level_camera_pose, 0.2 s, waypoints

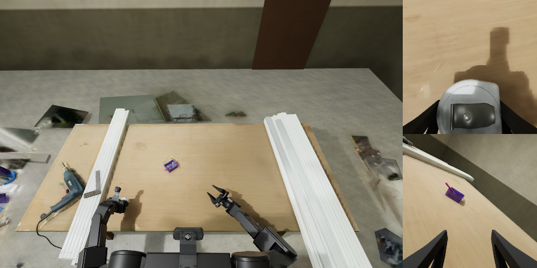R 48 1140 565, -74 -4 67, 58 -53 62, 49. L -482 1197 512, 14 83 54, 97 -2 -22, 59. Camera 1250, -1 75 66, 100 1 0
R512785391426496567558447562049 L380799378514583554597498478059

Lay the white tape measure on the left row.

R512785391426496567558447562050 L375790378512582556598500480018
